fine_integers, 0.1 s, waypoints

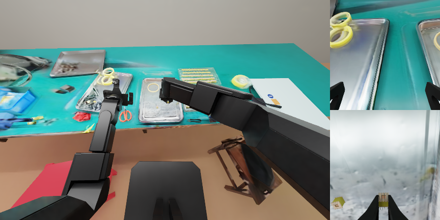R 609 -3 47, 3 -1 -100, -7 -100 1, 11. L 611 270 119, 85 9 -52, 1 -99 -16, 99. Base. Camera 220 24 596, 51 -1 -86, 0 -100 2
60880,-274,4672,31258,-1072,530,1069,61148,26996,11918,-26168,986,-14602,9901,0,0,0

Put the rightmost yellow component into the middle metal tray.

61080,-273,3872,31258,-1072,530,534,61139,26985,11807,-26246,938,-14453,9900,-39,-44,3
